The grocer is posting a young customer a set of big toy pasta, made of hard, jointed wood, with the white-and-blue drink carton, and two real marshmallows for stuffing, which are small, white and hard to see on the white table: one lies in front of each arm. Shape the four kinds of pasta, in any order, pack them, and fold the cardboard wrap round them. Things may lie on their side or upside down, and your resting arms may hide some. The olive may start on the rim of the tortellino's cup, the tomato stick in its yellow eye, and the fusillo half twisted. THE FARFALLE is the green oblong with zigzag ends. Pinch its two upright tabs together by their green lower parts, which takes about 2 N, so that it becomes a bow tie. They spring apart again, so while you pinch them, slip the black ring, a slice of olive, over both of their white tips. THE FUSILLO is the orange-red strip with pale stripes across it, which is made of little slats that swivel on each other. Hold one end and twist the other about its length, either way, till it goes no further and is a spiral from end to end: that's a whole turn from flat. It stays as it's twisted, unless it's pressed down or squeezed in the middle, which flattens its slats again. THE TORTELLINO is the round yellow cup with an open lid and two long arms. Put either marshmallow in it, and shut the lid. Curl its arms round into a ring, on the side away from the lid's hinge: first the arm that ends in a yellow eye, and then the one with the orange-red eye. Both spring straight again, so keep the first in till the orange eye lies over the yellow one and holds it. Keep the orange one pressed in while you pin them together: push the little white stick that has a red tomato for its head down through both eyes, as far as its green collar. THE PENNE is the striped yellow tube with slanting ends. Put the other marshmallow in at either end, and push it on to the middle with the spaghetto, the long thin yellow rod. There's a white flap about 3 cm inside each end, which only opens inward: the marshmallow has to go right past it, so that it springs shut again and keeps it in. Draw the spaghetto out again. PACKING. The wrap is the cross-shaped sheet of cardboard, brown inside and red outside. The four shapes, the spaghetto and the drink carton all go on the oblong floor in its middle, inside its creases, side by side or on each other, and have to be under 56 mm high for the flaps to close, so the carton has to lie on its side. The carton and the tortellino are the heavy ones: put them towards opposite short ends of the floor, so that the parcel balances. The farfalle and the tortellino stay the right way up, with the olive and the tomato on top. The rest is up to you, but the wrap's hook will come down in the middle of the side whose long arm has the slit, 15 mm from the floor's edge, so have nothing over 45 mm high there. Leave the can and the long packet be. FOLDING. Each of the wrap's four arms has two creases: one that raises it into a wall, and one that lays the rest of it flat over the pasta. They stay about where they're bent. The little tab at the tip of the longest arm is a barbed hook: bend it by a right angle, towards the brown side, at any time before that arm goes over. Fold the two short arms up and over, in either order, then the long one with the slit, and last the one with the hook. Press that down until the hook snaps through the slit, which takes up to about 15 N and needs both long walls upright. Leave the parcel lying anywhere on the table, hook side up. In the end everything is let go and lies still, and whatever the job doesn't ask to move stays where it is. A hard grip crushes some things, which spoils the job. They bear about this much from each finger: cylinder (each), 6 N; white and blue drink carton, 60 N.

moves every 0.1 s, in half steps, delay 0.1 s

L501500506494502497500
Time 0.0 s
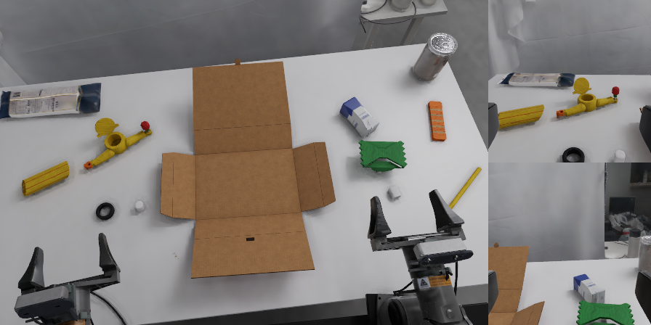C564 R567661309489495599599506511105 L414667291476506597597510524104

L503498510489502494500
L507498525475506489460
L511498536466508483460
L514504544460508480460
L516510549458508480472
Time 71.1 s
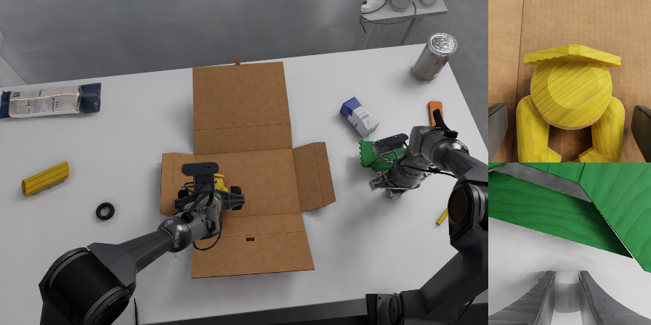C564 R586719333504600494597498525017 L473716333497585553600500505091

L498504498
L498504500
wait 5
L498486498
L498472498
L499442494
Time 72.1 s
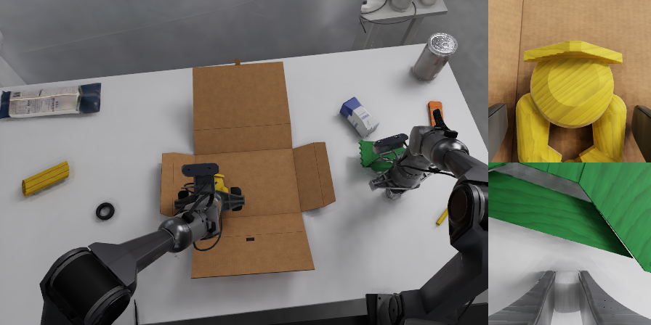C564 R586719333504600494597498525017 L473715332497585553600501505091

L499416492
L482408496498504502500
L464416499493510505500
L439440504486518510500
L422460510484522512500
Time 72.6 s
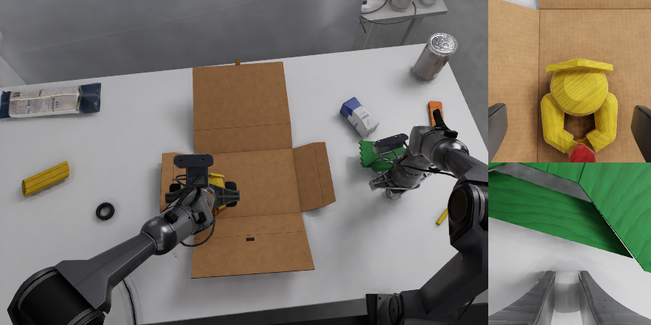C564 R586719333504600494597498525017 L466702332496587549600505498091

L426472512484522512500
L426474512486524512473
L425474514486526512473
L427474514486524510485
L427476514486526510500
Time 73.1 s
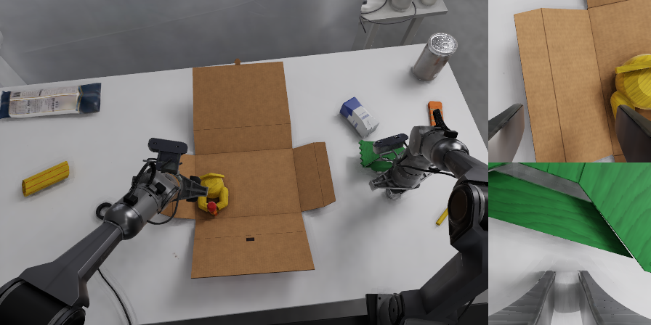C564 R586719333504600494597498525017 L450700334494592539597514482065

L425476516486526510500
L427478514488524511500
L425482514486526510500
L423488514484526512500
L427492514485524510500
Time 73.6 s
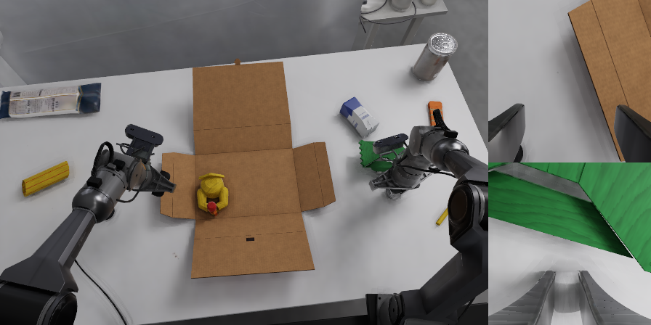C564 R586719333504600494597498525017 L432698337491595529591520463065

L425492514485526510500
L423494516484526512500
L427494514486524510500
L425498514486524512500
L421500515484526512500
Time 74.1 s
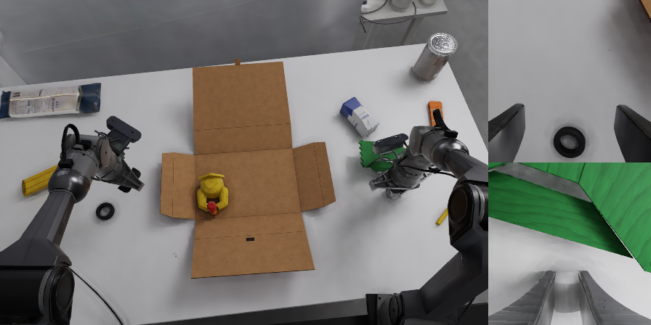C564 R586719333504600494597498525017 L416698339487597520581523446065

L425500514486524510500
L421500514484526512500
L419502515484526512500
L419502513486526514500
L417506513486526514500
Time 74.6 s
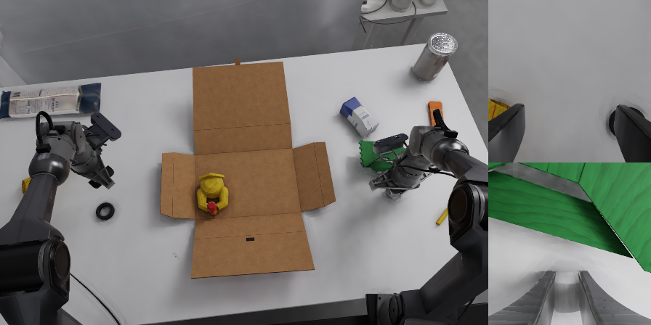C564 R586719333504600494597498525017 L400701342481597513569522431065

L416506513484526514500
L419506513484524514500
L424506512486524512500
L434504509488522511500
L442502508491518509500
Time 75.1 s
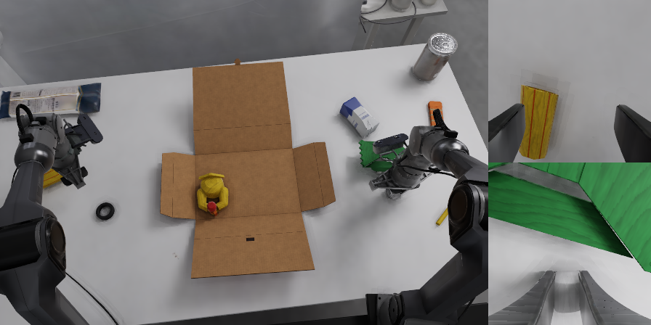C564 R586719333504600494597498525017 L384704344475597507555520419065

L453500508491514509500
L461498507493512507500
L473496504495508505500
L477496503495506503500
L479496503497506504500
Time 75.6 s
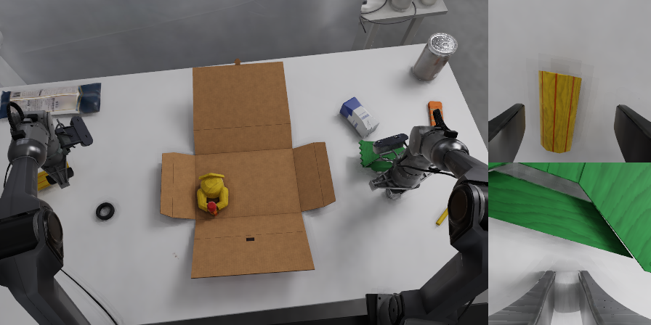C564 R586719333504600494597498525017 L378705345471596504549519415065

L479496503497506504500
L477494503497506504500
L477494505498506502500
L479494505498506502500
L488494502
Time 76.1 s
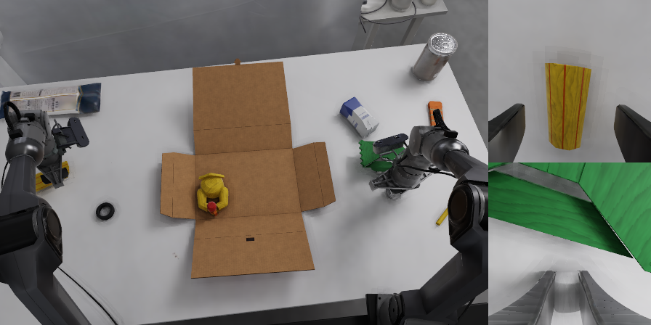C564 R586719333504600494597498525017 L375706346470595503546518413065

L494492501
L496490501
L496492501
L496492501
L498494500
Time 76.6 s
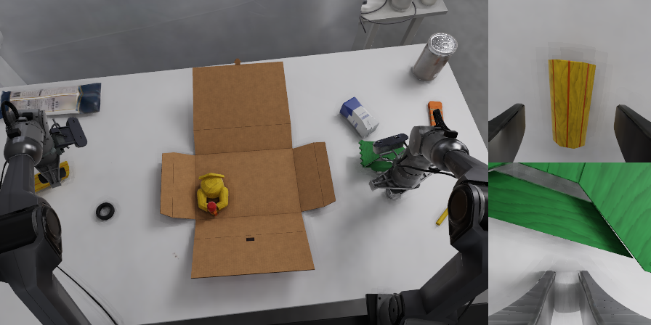C564 R586719333504600494597498525017 L374706346470595503545518412065

L498496500
hold
hold
hold
hold
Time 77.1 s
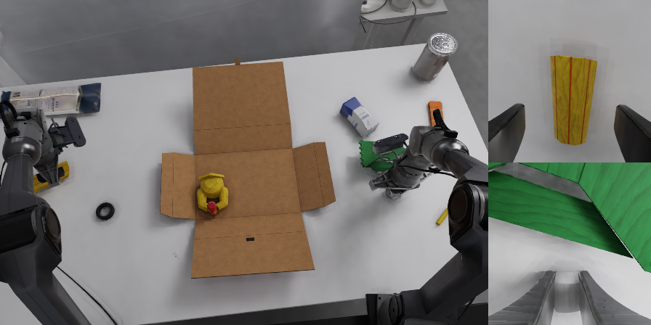C564 R586719333504600494597498525017 L374705346469595503545517412065

L496508497503500494500
L493518495506502489500
L487532494509504481500
L486542496511504477500
L490538499511504479500
L494538503508504487500
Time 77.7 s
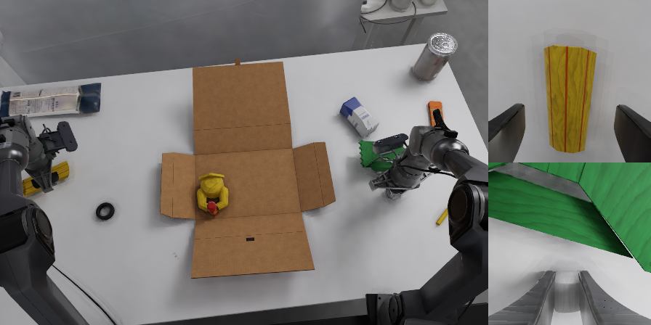C564 R586719333504600494597498525017 L370710344481598508545516412065

L499536506505502493500
L501532506505500495500
L501530506
L501524504
L501524504
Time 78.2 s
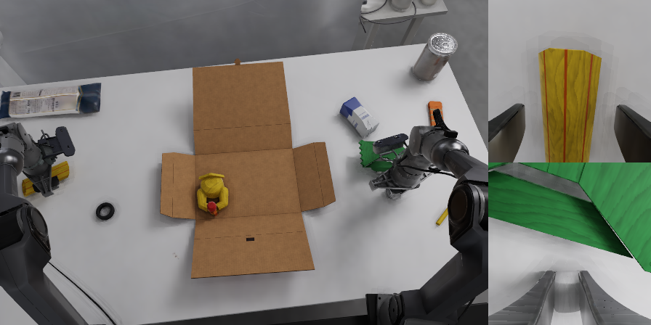C564 R586719333504600494597498525017 L369715344483598509545516412065

L501524504
L501524504
L504518503
L504512503
L504508503
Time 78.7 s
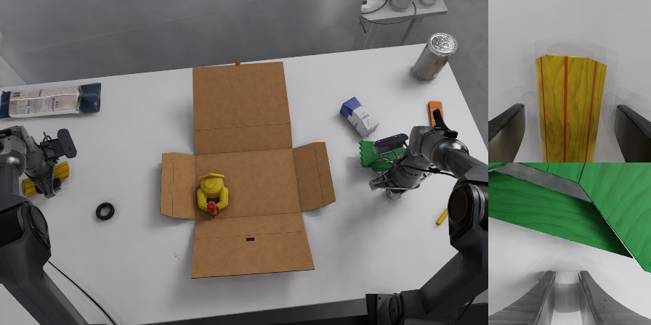C564 R586719333504600494597498525017 L369717344483598509545516412065

L504508503
L504508503
L504508503
L504506501
L502504500
L502502500500500500460
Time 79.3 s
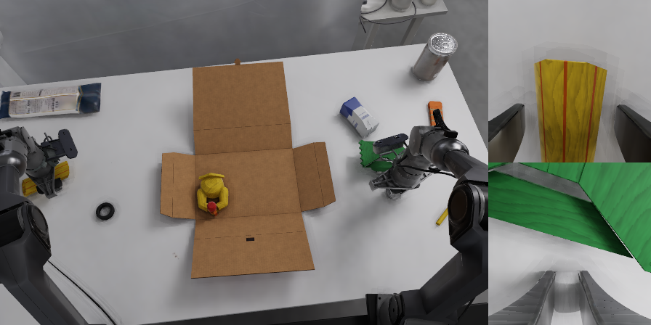C564 R586719333504600494597498525017 L370718345484598510545516412057

L500500500500502500460
L500500500500502500460
L500500500500500500460
L500500500500500500460
L500500500500500500460
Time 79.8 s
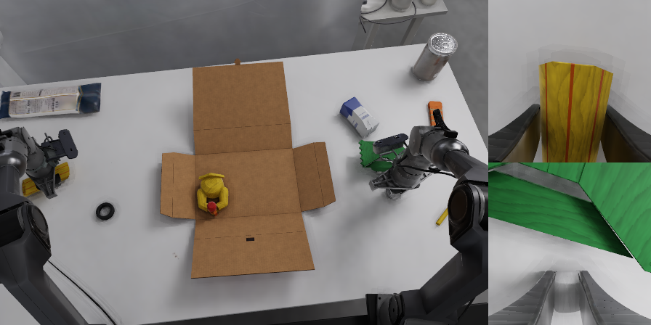C564 R586719333504600494597498525017 L370718345484598510545516412041

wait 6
L502488500
L502476498
L522454501507498505490
L540432503513496510490
L536438503513496510490
L549446509518496513490
L559452508524496513490
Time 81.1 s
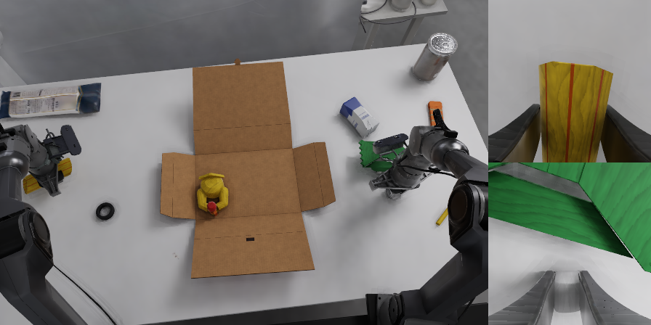C564 R586719333504600494597498525017 L377709344480596517547524415041

L563452509528496516490
R500492500 L571448512535498513490
R500482500 L573446514537498511490
R500476500 L563452513535498509490
R490458503508496497500 L565452513538500505490
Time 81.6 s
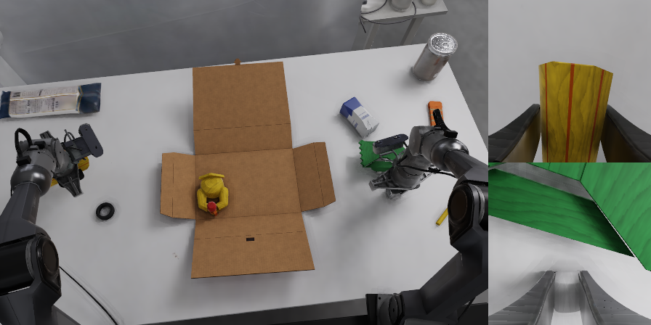C564 R585719332504600492597498525017 L390702345473590534546543422041

R480440511517492494500 L569450513540502501490
R480440513519492495500 L559456512534504499490
R472442512525488493500 L565454515537504495490
R460442511531484492500 L571452514540506491490
R466450512529486492500 L559458512533506492490
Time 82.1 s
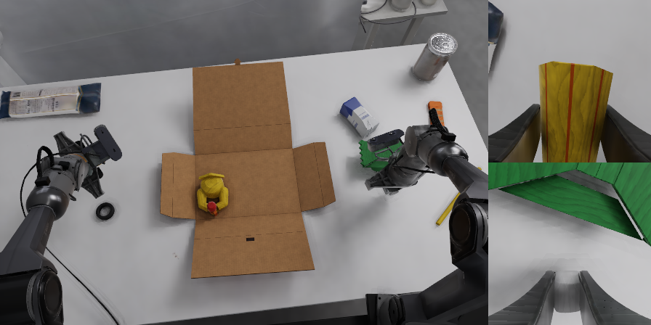C564 R578710333508600505594491533017 L405695346476580556547559435041

R461448519535484495500 L565456513534506488490
R455442522541482495500 L573454512536508485490
R465450519535486497500 L559460510530508488490
R459446523538486499500 L565458513530510484490
R451440522542484502500 L573456512533510478490
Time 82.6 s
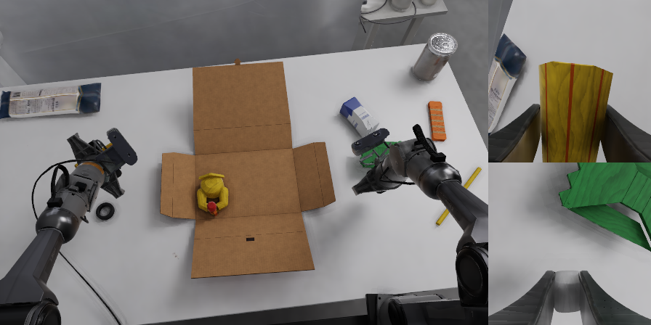C564 R570702334508596526590481540017 L417689348486569571550566445041

R461448519534486501500 L561464510527508481490
R455442520538486505500 L567462509527510477490
R447436521541484508500 L576460508528514474490
R459446519533488507500 L559464508523512479490
R453442522535486509500 L563462509524512475490
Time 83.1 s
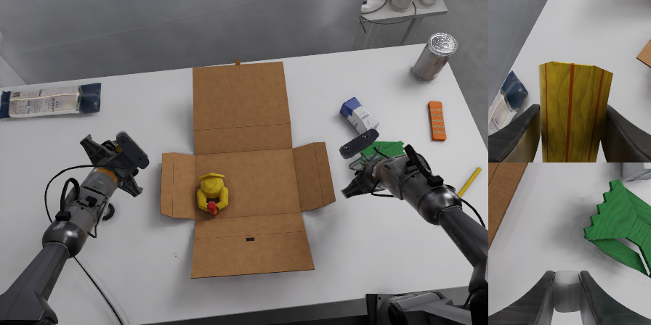C564 R561695336503589545586475544017 L429684349500559580557566451041

R443436520539484511500 L572460508524514471490
R451442518535486511500 L564466507519512476490
R447436519535486513500 L566464505518514474490
R441432518536484515500 L570464505518516470490
R447438517532486515500 L562468502516514472490
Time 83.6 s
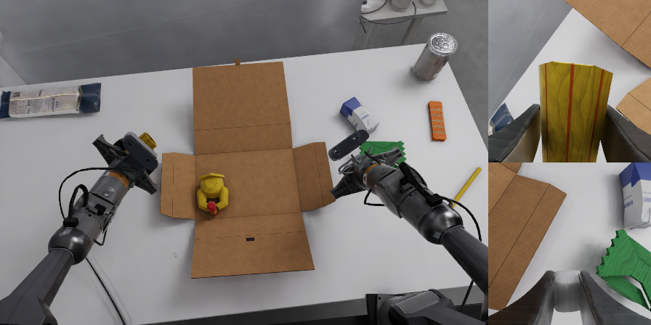C564 R550687338491578562583472548017 L441680350516548586566560454041

R441434518534484517500 L566468503514516472490
R435430517534482521500 L568470503512518469490
R439434516532484520500 L564474503510516473490
R435430515529484522500 L566478501508518473490
R429428515529482524500 L566480501504518470490
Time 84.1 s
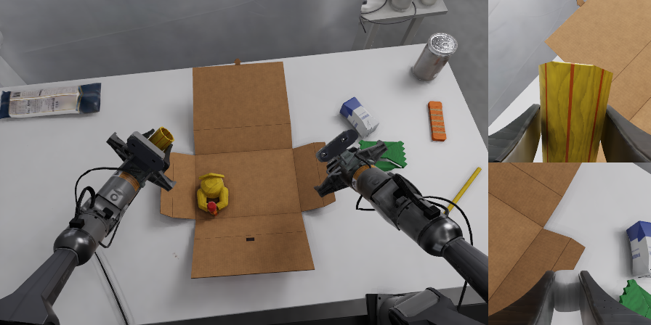C564 R538679340475566571581474552017 L452675350532538587572550452041

R432430513527482522500 L563482500504518470490
R427426514527482524500 L563480500504520470490
R423422516527482526500 L564476503504520470490
R425424516525482528500 L562476502502520470490
R421424517524480530500 L564474503502520472490
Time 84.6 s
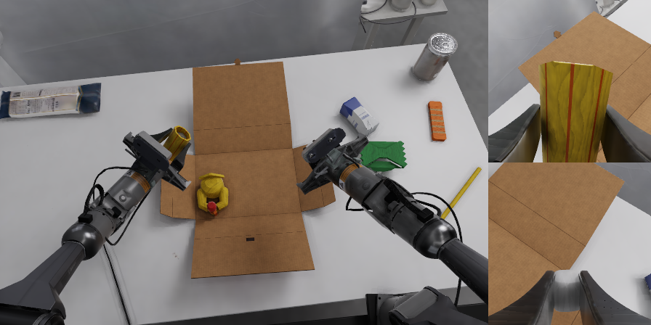C564 R526671341460553575579478558017 L462674350546531583575536444041

R417424517522480529500 L564472503502522470490
R417424517522480529500 L562472502502522472490
R417422515520480529500 L562472502500522472490
R417422515520478529500 L563472500498524471490
R419424513518478529500 L561472500498522471490
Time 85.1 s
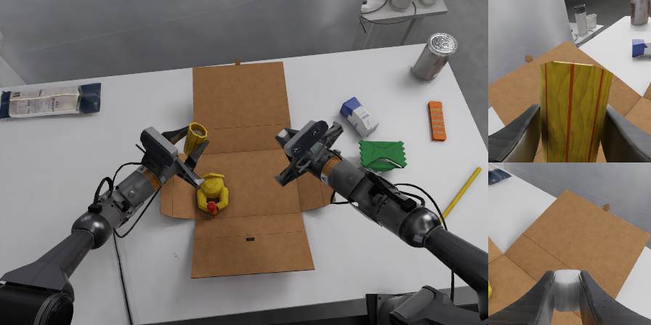C564 R510663344443538573574485566017 L472672350561523576573521435041

R416426511516478530500 L559474500498524473490
R414426510514476532500 L559474500496524473490
R420428509514478530500 L557476500495524475490
R428430508512478528500 L547478496497520479490
R437436505513480524500 L535480497500516486490
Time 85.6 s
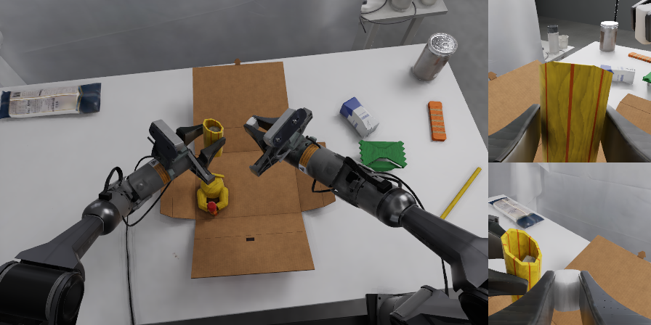C564 R493655346426522564565495576017 L482670351574515566566505425041

R445440505511482522500 L527482496501512490490
R455446502510484517500 L523482497501510492490
R464448501510488517500 L521484497501508492490
R474454500508490513500 L518484498503508494490
R478456501509492511500 L516484498503506496490
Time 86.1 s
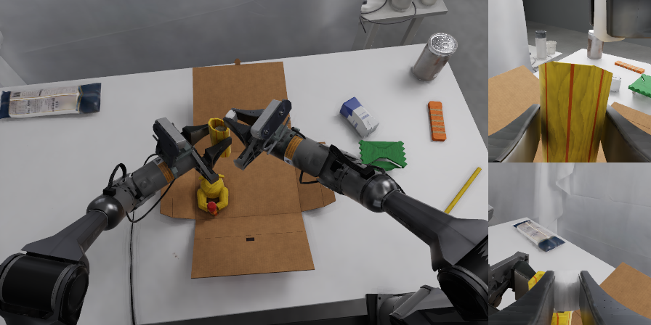C564 R486652347420515558559499581017 L484670350576513563564501423041

R482456502509492511500 L512484500505506497490
R480456501509492511500 L512484498504504499490
R480456501509492511500 L512486498504504499490
R480456501509492511500 L510486499
R486458500509494511500 L508488499
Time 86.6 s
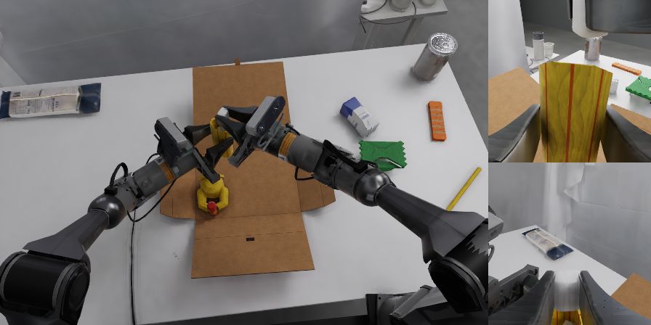C564 R482650348417511554555501584017 L485669350577512563563502422041

R492462499509496509500 L506490499
R496464499507498507500 L504494499
R498464500507500505500
R498464500507500505500
R498464500507500505500
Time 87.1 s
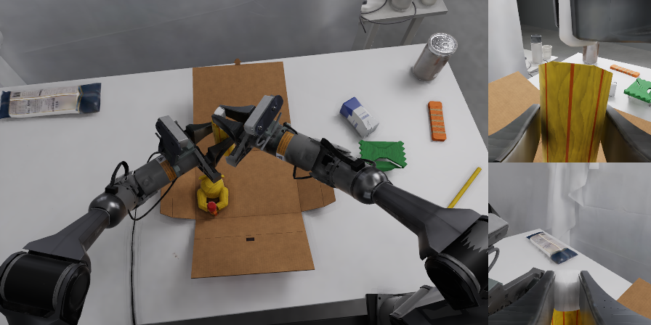C564 R481649347416510553554501584017 L486668350578511562562502422041

R500470502507500505500
R500478500505500505500
R502482498
R502486498
R500490498
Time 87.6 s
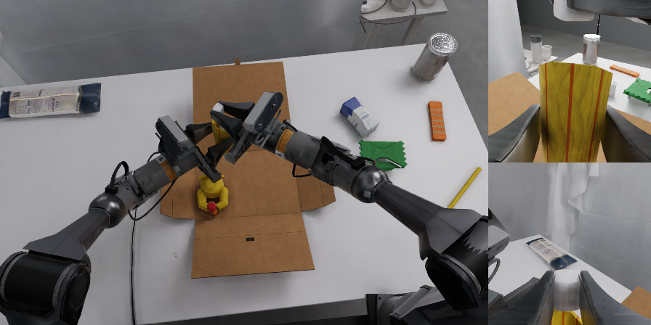C564 R481646347416507554554500584017 L486668350578511562562502422041

R500496500
hold
hold
hold
hold
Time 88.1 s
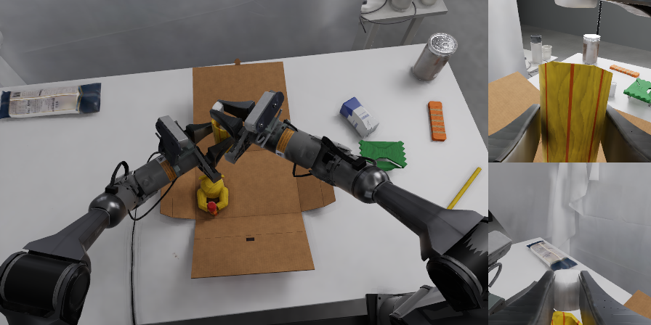C564 R481645347416506554554500584017 L486668350578511562562502422041

R500506498
R500510498
R500518498
R503526496500500500500
R503530496
R500534498
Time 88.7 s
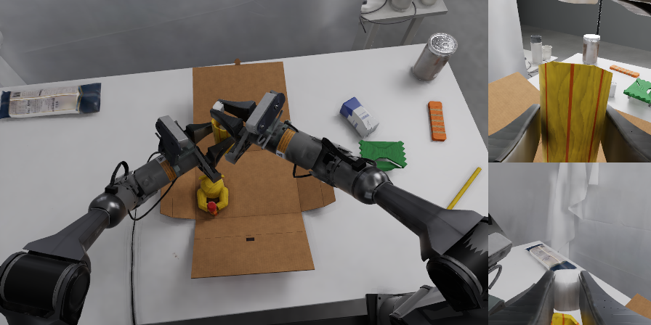C564 R482645347416503554554499584017 L486668350578511562562502422041

R500538500499500496500
R500540500497500494500
R498540500496500497500
R498536500
R498532500
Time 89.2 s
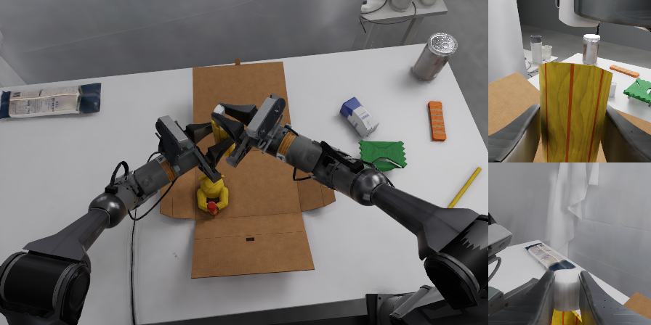C564 R482648347416503554554498584017 L486668350578511562562502422041

R498528500494500499500
R498526500494500497500
R500526500494500497500
R500522500
R500514500
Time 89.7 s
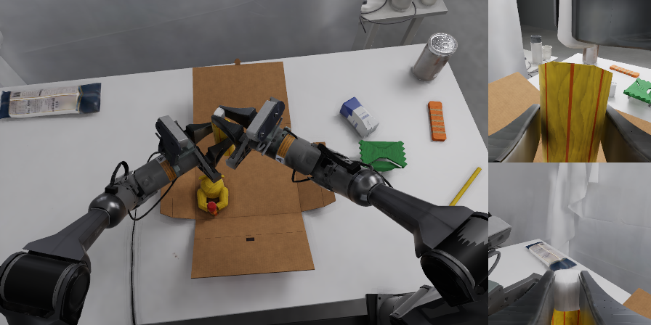C564 R481651347416504554554500584017 L486668350578511562562502422041

R500506500498500500527
R500500500500500500527
R500500500500500500515
hold
hold
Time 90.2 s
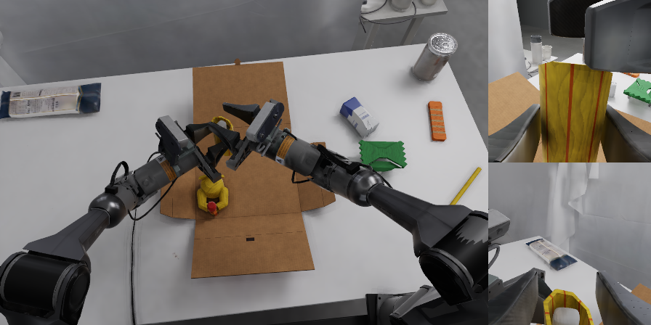C564 R481651347416505554554500584044 L486668350578511562562502422041

hold
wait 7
R511492493
R522486487
R549484480498506498500
R573482480497512494500
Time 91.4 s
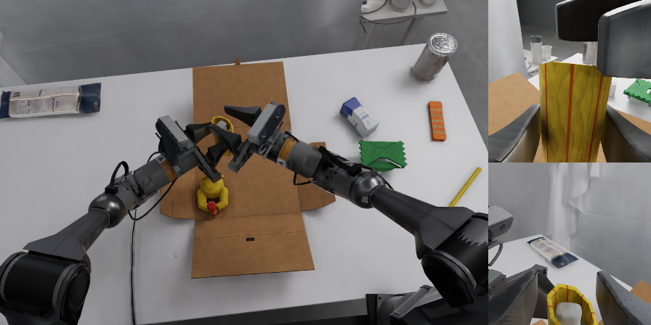C564 R484651345416505554554500584044 L486668350578511562562502422041

R571486485497514494500
R574502492493520491500
R580516493491524489500
R592522494490528486500
R569514499493522491500
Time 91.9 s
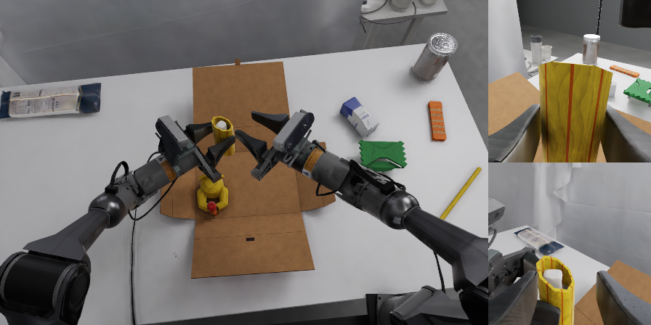C564 R499652341424513563564501577044 L486668350578511562562502422041

R568514501495522491495
R577516498493524491495
R591522496491528489495
R569516499493522493495
R569516499493522493495
